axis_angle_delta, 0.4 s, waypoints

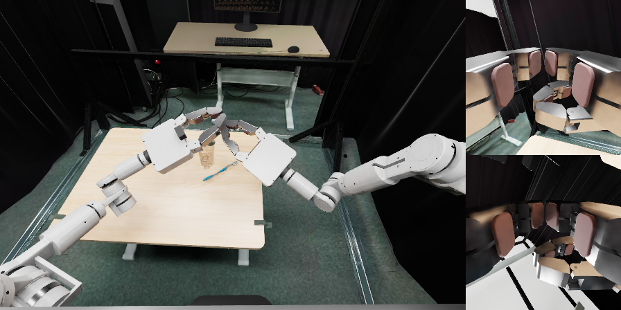R 716 23 236, 66 73 17, -62 66 -44, 16. L 673 23 320, 41 -86 30, -83 -49 -28, 19. Base. Camera 63 -2 791, 67 -1 -74, -1 -100 1

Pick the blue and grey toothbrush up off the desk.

right position: 0.0 0.0 0.0; gripper: 1.6
left position: 0.0 0.0 0.0; rotation: -0.27 0.73 -0.63 0.1; gripper: 1.9
base: 2.0 0.0 0.0
